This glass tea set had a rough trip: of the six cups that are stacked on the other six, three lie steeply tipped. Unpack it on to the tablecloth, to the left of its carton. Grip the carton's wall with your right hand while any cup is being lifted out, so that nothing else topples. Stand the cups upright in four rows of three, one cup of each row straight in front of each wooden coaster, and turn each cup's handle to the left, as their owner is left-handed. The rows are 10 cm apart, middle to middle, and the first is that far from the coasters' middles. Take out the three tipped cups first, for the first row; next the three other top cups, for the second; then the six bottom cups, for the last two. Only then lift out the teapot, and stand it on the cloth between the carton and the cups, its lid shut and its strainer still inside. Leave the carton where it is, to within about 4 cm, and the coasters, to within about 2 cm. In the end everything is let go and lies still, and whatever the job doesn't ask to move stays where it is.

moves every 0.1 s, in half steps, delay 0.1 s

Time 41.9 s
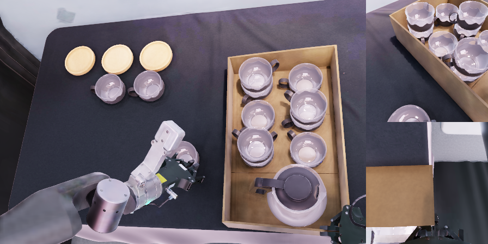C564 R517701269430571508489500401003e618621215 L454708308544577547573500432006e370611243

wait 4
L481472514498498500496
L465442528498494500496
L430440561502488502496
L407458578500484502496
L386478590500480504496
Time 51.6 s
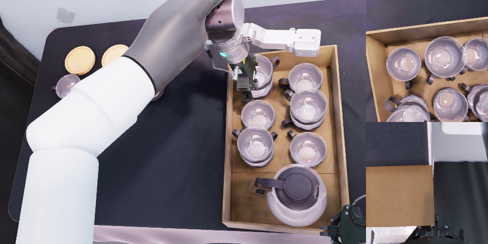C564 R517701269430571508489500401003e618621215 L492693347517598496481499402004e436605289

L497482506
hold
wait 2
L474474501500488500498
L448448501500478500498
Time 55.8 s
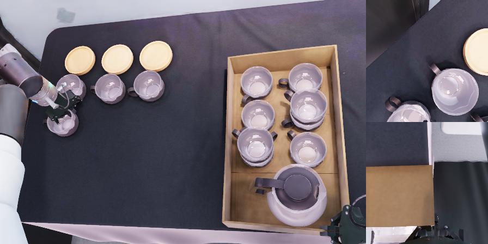C564 R517701269430571508489500401003e618621215 L368711351488598513572500570012e395621272

hold
hold
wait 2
L502476500
L502452498
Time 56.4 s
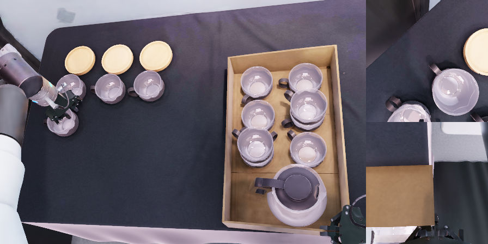C564 R517701269430571508489500401003e618621215 L368710351487598512572500570020e394621271

L528436495498516500500
L553432489496532500500
L585450484494550501500e471502471
L595468481492560503500e484508479
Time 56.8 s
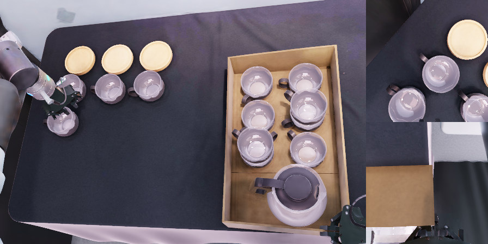C564 R517701269430571508489500401003e618621215 L375699349488599511581503558020e387617267

L600486478490560499500
L590488477490556503500
L582488478492554503500
L586488479492556501500
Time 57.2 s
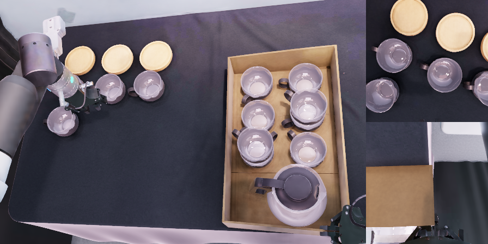C564 R517701269430571508489500401003e618621215 L395695344492599508598507520020e385617265

L590488479492556501500e502432522
L590484477494558503500
L590478477494560505500
L598478476494560505500
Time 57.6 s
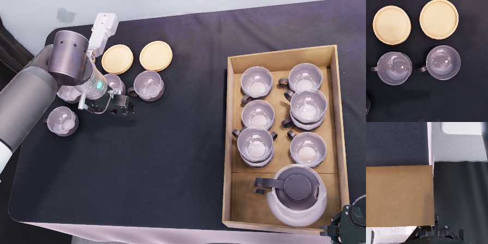C564 R517701269430571508489500401003e618621215 L414693340496600506598505479020e387606269

L608478473494562503500
L617480468494564501500e554438539
L625478467494560501500
L627478467496556500500
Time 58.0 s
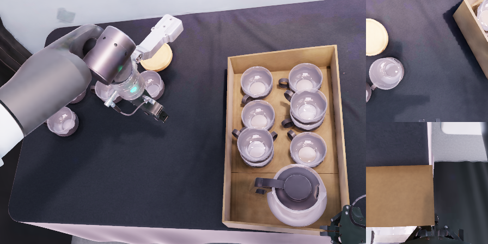C564 R517701269430571508489500401003e618621215 L437690334498600503579504439020e396593276

L629482467496550500500
L635482467496546498500e584462536
L635480467498542498500e592460531
L626480469500538502500
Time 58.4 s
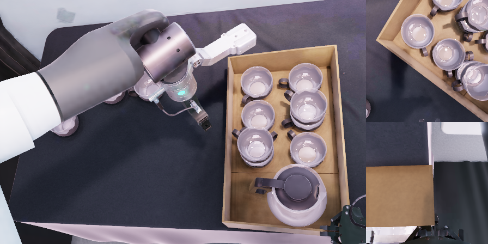C564 R517701269430571508489500401003e618621215 L464686327500600500554500416020e410588283

L612484473498528500500
L598486478498520500500
L551492491500510500500e549482505
L520498496e522482500
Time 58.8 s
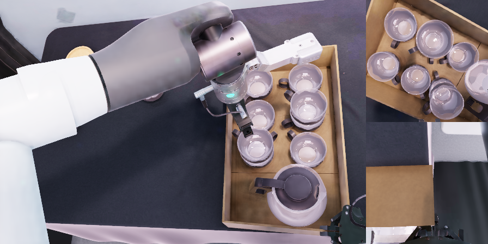C564 R517701269430571508489500401003e618621215 L485683322501600499538499407020e424584287

L492498505
hold
hold
hold
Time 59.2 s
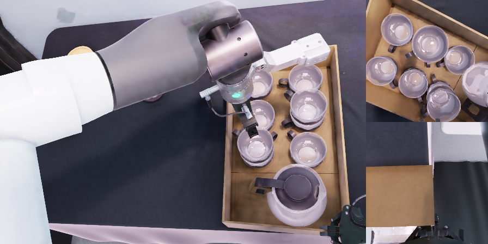C564 R517701269430571508489500401003e618621215 L486683322500600499537499407020e427583287

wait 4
L500524500
L500548500
L498562498
L500564498e529514505
L500550498e528504503
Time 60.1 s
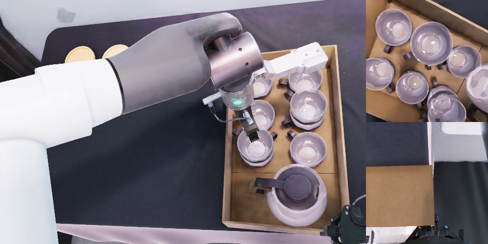C564 R517701269430571508489500401003e618621215 L487691322501600499537499407020e428586288

L492536501
L496522504
L498520500
L500510500502500500480
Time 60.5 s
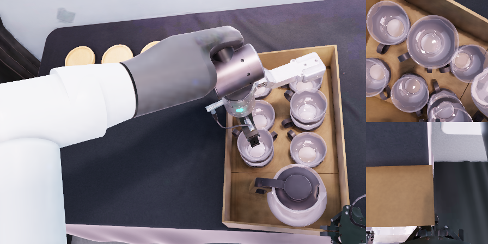C564 R517701269430571508489500401003e618621215 L486698322500600499537499407020e431588288

L500506500502500502480
L502502498500500500489
hold
hold
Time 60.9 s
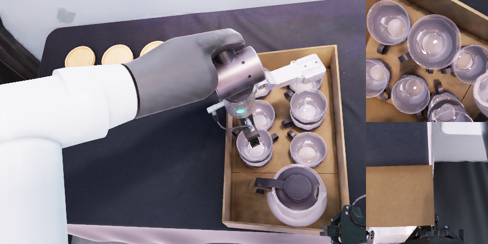C564 R517701269430571508489500401003e618621215 L486699322500600500537500407005e432588288

hold
L502488498
L500474498
L500450502
L502436504e499450488
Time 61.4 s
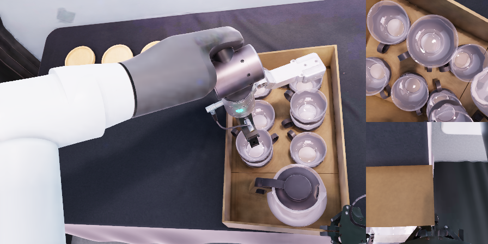C564 R517701269430571508488500401003e618621215 L486696321500600500537500407005e431586288

L502456504e503462492
L499482506
hold
hold
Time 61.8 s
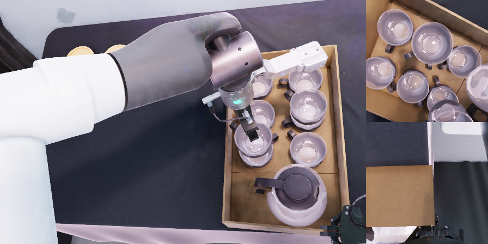C564 R517701269430571508488500401003e618621215 L486689322501600500537500407005e430580287

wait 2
L475476507500496502497
L451454511500494500497
L412468527502488500497
L385494532502484500497
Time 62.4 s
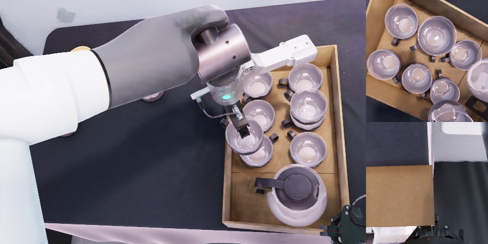C564 R517701269430571508488500401003e618621215 L480684323500600500540500408005e426578285

L368518531500480500497
L370524529498478500497
L370528529498476500497
L371528533500476500497e424542479
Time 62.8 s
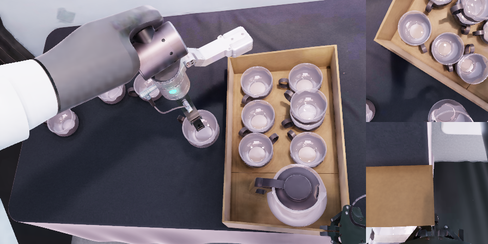C564 R517701269430571508488500401003e618621215 L455687329500600500551500414005e412578281

L368530531500476500497e423552477
L376532528500474498497
L376530530500476500497
L372530531500476500497
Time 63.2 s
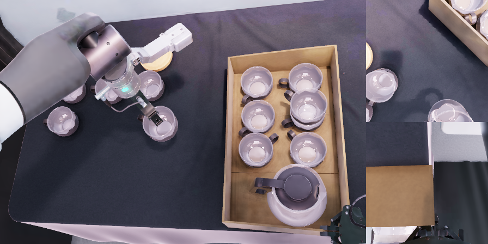C564 R517701269430571508488500401003e618621215 L430692336500600500564500423005e399585277

L366530531500476500497e462552484
L364530532500478502497e467560487
L376536528500476498497
L378540528500480500497
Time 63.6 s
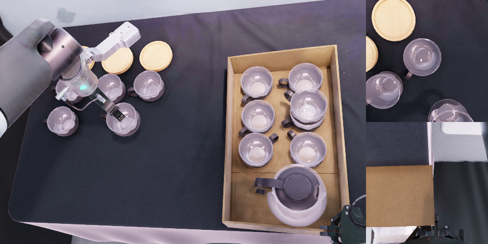C564 R517701269430571508488500401003e618621215 L404698342500600500575500434005e395594275

L398542522500484502497
L421546516500488502497e519570510
L460544506500494502497e517562506
L490542501
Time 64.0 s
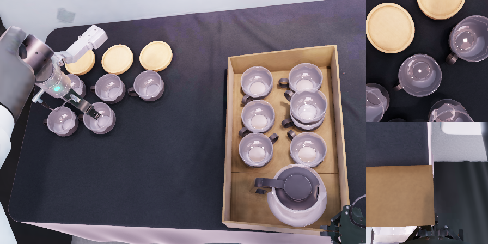C564 R517701269430571508488500401003e618621215 L385705347500600500581500441005e397605278

L504530500
L500520500
L498510500
hold
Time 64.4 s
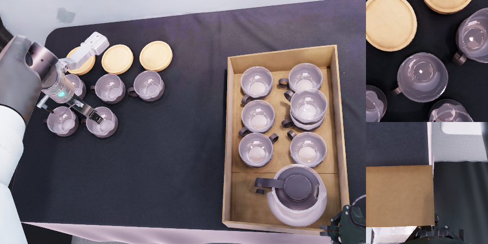C564 R517701269430571508488500401003e618621215 L385711347500600500581500442005e399610278

hold
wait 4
L500500502500500500517
L500500502500500500517
L502500500500500500514
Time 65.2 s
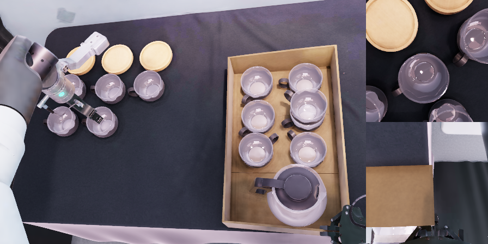C564 R517701269430571508488500401003e618621215 L385711347500600501581501442012e399610278

hold
hold
hold
hold
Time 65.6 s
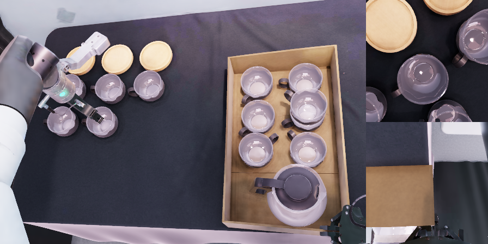C564 R517701269430571508488500401003e618621215 L385711347500600501581501442020e399609278

L498476500
L500452500
L524436498500504498500
L551434491500508498500
L591450485500516498500
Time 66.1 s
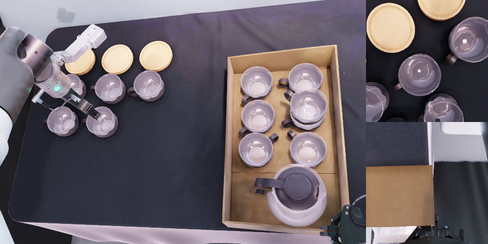C564 R517701269430571508488500401003e618621215 L388702346500600500581500441020e396603276

L619466482502520496500
L637478478501524494500e489486491
L634480477501524494500e498494498
L636482476501524492500
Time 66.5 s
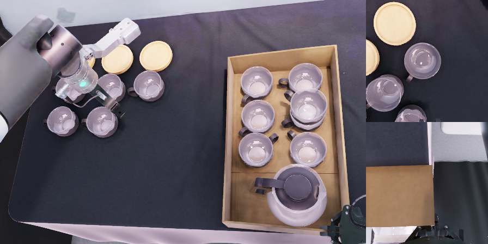C564 R517701269430571508488500401003e618621215 L411696343502600501572499431020e393596274

L634484477499524494500
L635484479501526494500
L635484479503528494500
L632484477501526494500
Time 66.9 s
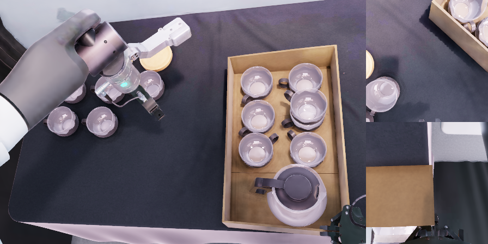C564 R517701269430571508488500401003e618621215 L437692338507600501559497420020e397595277

L636486474502526496500
L634488475504528496500
L636488472501528494500e565486530
L634486475501526494500e575482531
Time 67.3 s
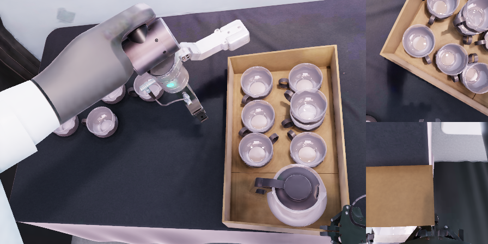C564 R517701269430571508488500401003e618621215 L464689334511599501544496410020e406595282

L629484481506526497500
L629486481506524497500
L632486477504524496500
L632486475504522496500
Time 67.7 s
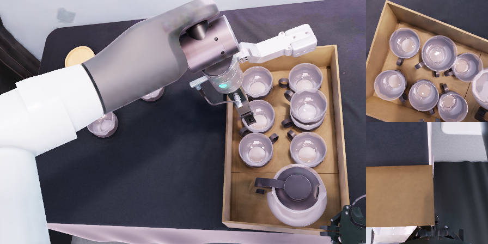C564 R517701269430571508488500401003e618621215 L491686329514599502527498404020e421593287

L632486477504522496500e603488510
L617488480502518498500e597486502
L593490489504514500500
L550496495502506500500
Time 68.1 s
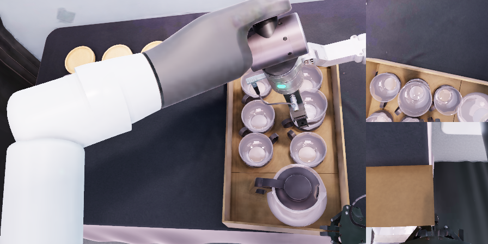C564 R517701269430571508488500401003e618621215 L515683325517598501514499401020e439592289

L516500498
hold
hold
hold
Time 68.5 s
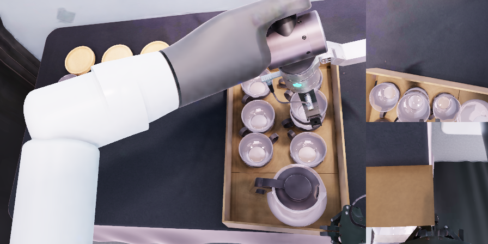C564 R517701269430571508488500401003e618621215 L520682324517598502512500401020e444592289

hold
L502532500
L504562500
L502562496
L502552496
L502548502
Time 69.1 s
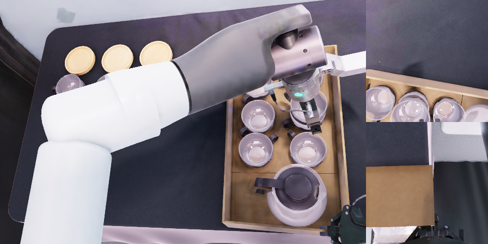C564 R517701269430571508488500401003e618621215 L520692324517598501512499401020e445598289

L500540500
L500528498
L500512500502500500480
L500506500502500500480
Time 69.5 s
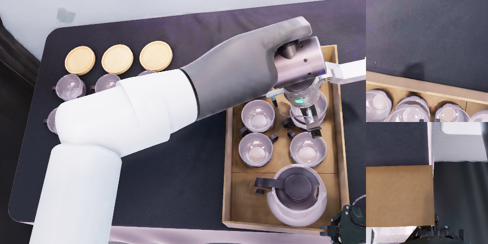C564 R517701269430571508488500401003e618621215 L521698324517598502512500401016e447602289

L500502500500500500490
hold
hold
hold
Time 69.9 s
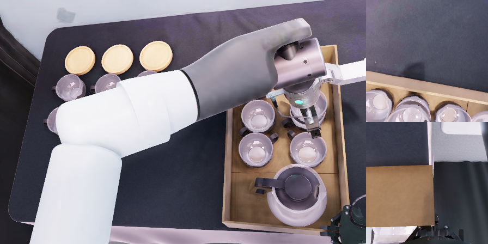C564 R517701269430571508488500401003e618621215 L521698325517598502513500401004e447602289

L500486498
L500472498
L502450500
L502436504
L502454504
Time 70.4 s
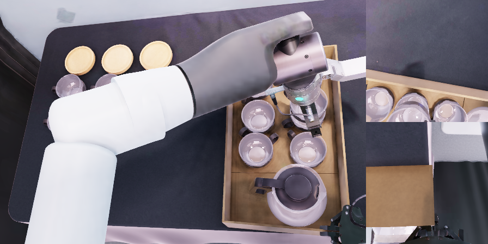C564 R517701269430571508488500401003e618621215 L520693324517599502512499401004e446599289

L500480504
hold
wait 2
L484466502500498500498
L468434503500494500498
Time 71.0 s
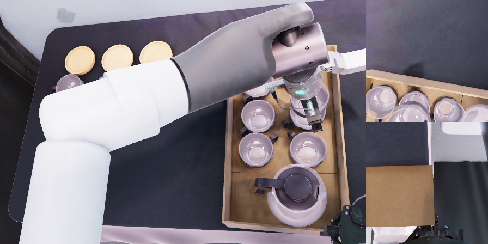C564 R517701269430571508488500401003e618621215 L520688324517599502513500401004e443595289

L427442513502488498498
L391468515502482500498
L367498515500476500498e388480487
L373508513500476498498e395482478
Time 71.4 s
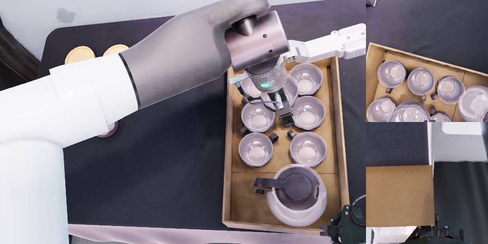C564 R517701269430571508488500401003e618621215 L504680326517598504523500403004e428590288

L363516516500476502498
L367518513500474502498
L367520513500472500498
L366520511500472500498
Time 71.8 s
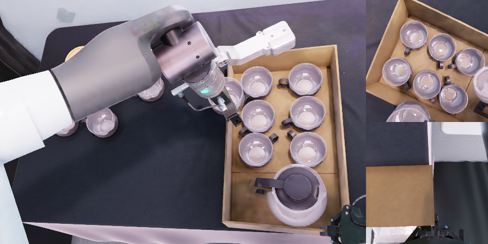C564 R517701269430571508488500401003e618621215 L477683329516598507539500408004e409589283

L366522511500472500498e425490455
L368520509500474500498e435488454
L365522513500474502498
L367526513500474500498
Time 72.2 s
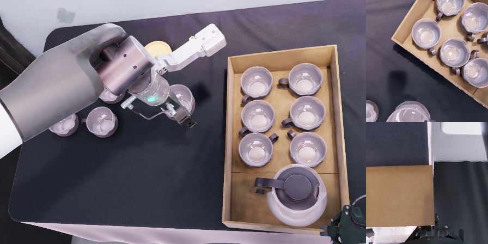C564 R517701269430571508488500401003e618621215 L451687331515598510556500417004e394589274

L383552512500476500498
L395576510500476500498
L436586500498484502498
L468584497498492502498
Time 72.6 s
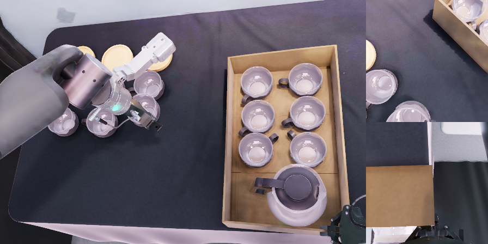C564 R517701269430571508488500401003e618621215 L430698334513598512568500427004e387593269

L496562496
L496546498
L496528500e502524502
L498520500e500520500
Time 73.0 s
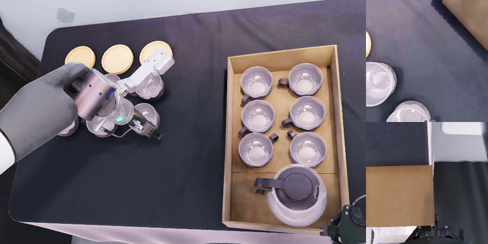C564 R517701269430571508488500401003e618621215 L428709333513598512570500428004e388598270

L500510500
hold
hold
hold
